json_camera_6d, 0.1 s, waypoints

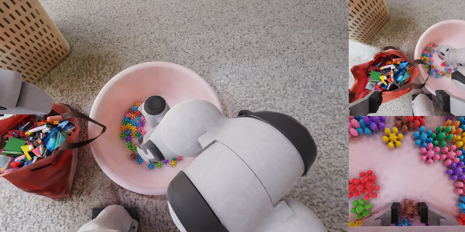R -60 43 880, 0 27 96, -71 -67 19, 26. L -354 -9 449, -2 28 96, 100 0 2, 77. Camera 871, 0 -27 -96
{"right": {"position": [-0.060, 0.043, 0.880], "rotation": [-0.701, 0.687, -0.192, -0.713, -0.674, 0.190], "gripper": 0.026}, "left": {"position": [-0.354, -0.009, 0.449], "rotation": [-0.005, -0.960, 0.280, 1.000, 0.001, 0.021], "gripper": 0.077}}

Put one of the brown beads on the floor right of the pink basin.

{"right": {"position": [-0.050, 0.029, 0.832], "rotation": [-0.707, 0.679, -0.198, -0.708, -0.679, 0.196], "gripper": 0.021}, "left": {"position": [-0.354, -0.010, 0.449], "rotation": [-0.004, -0.960, 0.281, 1.000, 0.002, 0.021], "gripper": 0.077}}
